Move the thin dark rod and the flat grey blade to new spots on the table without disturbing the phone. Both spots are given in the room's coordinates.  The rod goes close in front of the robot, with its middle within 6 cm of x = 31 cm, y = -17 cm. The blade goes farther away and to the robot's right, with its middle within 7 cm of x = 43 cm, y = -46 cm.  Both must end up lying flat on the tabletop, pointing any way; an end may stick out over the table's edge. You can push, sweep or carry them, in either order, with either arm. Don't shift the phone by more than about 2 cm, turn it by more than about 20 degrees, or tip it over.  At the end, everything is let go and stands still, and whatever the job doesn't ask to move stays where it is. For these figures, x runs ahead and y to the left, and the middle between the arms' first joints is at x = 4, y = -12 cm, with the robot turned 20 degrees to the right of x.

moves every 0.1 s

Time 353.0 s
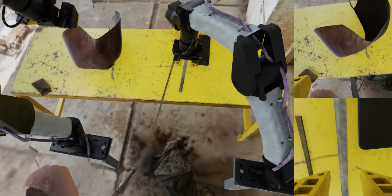C564 R521668363500600498597499477035 L427604361508590543598500482094

R500498499
hold
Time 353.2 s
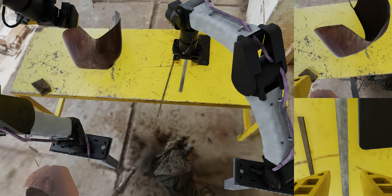C564 R521668363500600498597499477035 L427604361508590543598500482094

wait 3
R499507499500499500500
R499512499
R499516499
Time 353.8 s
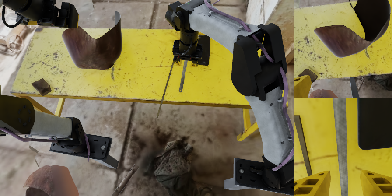C564 R521669363501600497597498477035 L427604361508590543598500482094

R498516501
R498514503
